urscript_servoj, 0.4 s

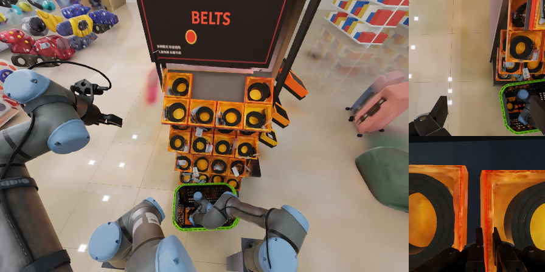R joints -37 -230 -17 -36 100 -137, 354 10 79, -27 -7 -96, -13 99 -4, 10. L joints -45 -53 -110 -86 71 41, 369 364 1306, 48 1 -88, -1 -100 -2, 88. Camera -48 -45 1777, 64 4 -77, 8 -100 1
servoj([-0.6520, -4.0180, -0.2944, -0.6318, 1.7418, -2.3878]) # right
rq_move(224) # right
servoj([-0.7887, -0.9239, -1.9115, -1.4929, 1.2391, 0.7130]) # left
rq_move(0) # left

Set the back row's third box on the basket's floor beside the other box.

servoj([-0.6523, -4.0234, -0.2860, -0.6358, 1.7415, -2.3883]) # right
rq_move(248) # right
